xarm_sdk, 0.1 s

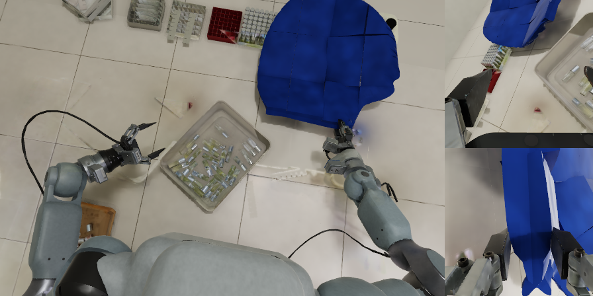R 566 -353 135, 86 16 -49, 50 -3 86, 35. L 348 256 342, 65 -66 -39, -73 -38 -56, 87. Camera 137 16 1331, 21 4 -98, 18 -98 0
right.set_servo_cartesian([565.7, -353.4, 135.2, 119.6, -5.9, 97.0])
right.set_gripper_position(294)
left.set_servo_cartesian([347.9, 255.7, 342.2, -124.7, -46.8, -108.8])
left.set_gripper_position(733)

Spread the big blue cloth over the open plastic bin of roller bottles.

right.set_servo_cartesian([565.8, -353.4, 135.6, 119.5, -5.9, 97.0])
right.set_gripper_position(12)
left.set_servo_cartesian([347.6, 256.0, 342.4, -124.7, -46.9, -108.8])
left.set_gripper_position(728)
